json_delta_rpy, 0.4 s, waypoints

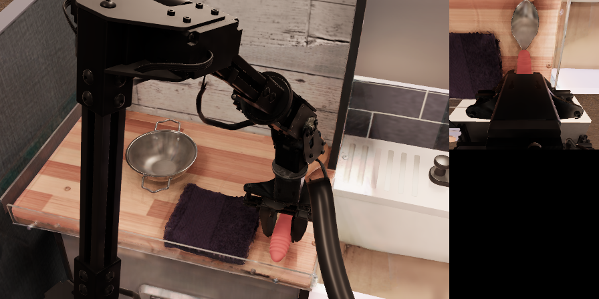R 247 -103 33, 0 0 -100, 3 -100 0, 22. Camera -211 -176 560, 71 23 -66, 30 -95 0

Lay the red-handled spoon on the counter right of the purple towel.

{"arm": {"position": {"x": -3.2, "y": -5.0, "z": -14.7}, "rotation": {"roll": 0.3, "pitch": 0.3, "yaw": -0.6}, "grip": 0.00}}
